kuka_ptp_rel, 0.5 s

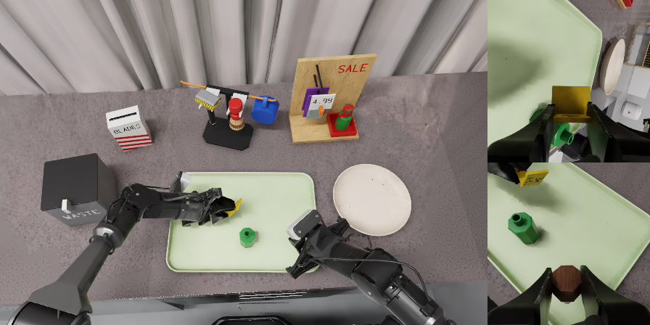R joints 41 55 -46 2 44 -2, 209 -120 113, 49 42 -76, 65 -76 0, 25. L joints -14 88 -58 -65 56 7, 285 38 89, 12 -81 -58, 16 -56 82, 30. Camera 17 -8 848, 46 0 -89, -3 -100 -2

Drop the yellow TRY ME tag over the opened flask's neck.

R: GRIP(14.7)
L: PTP_REL {A1 -1.21, A2 -1.18, A3 4.34, A4 -7.98, A5 -3.15, A6 -13.93}
L: GRIP(18.8)
